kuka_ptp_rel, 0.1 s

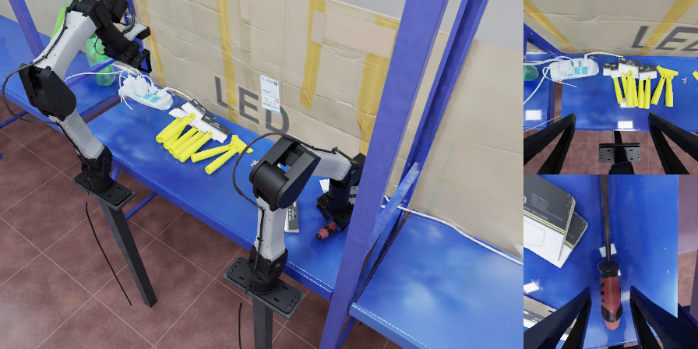R joints -14 93 54 -48 0 4, 267 -380 29, 6 -2 -100, -31 -95 0, 52. L joints 12 77 97 -84 6 11, 275 352 294, 45 -1 -89, 0 -100 1, 98. Camera -453 -613 1002, 57 39 -73, 56 -83 0

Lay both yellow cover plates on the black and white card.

R: PTP_REL {A1 1.36, A2 -0.63, A3 2.90, A4 -3.01, A5 -0.22, A6 -0.39}
R: GRIP(52.2)
